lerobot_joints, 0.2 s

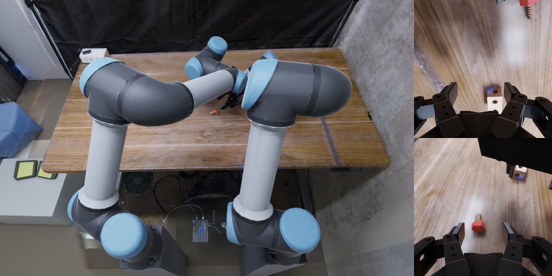R joints -191 -58 98 -110 -49 -120, 600 -66 63, -13 69 -71, 98 19 0, 51. L joints -215 -53 83 -111 -71 67, 666 49 70, 8 34 -94, -97 23 0, 64. Camera -145 -2 947, 53 1 -85, -3 -100 -3
{"right_j1.pos": -190.9, "right_j2.pos": -57.9, "right_j3.pos": 98.1, "right_j4.pos": -109.8, "right_j5.pos": -49.2, "right_j6.pos": -119.8, "right_grip.pos": 60, "left_j1.pos": -214.6, "left_j2.pos": -53.4, "left_j3.pos": 82.5, "left_j4.pos": -111.3, "left_j5.pos": -71.2, "left_j6.pos": 67.1, "left_grip.pos": 75}

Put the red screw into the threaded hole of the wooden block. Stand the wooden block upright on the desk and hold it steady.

{"right_j1.pos": -190.5, "right_j2.pos": -57.7, "right_j3.pos": 98.6, "right_j4.pos": -110.3, "right_j5.pos": -49.3, "right_j6.pos": -119.9, "right_grip.pos": 60, "left_j1.pos": -213.9, "left_j2.pos": -54.3, "left_j3.pos": 83.9, "left_j4.pos": -112.0, "left_j5.pos": -71.2, "left_j6.pos": 67.7, "left_grip.pos": 75}
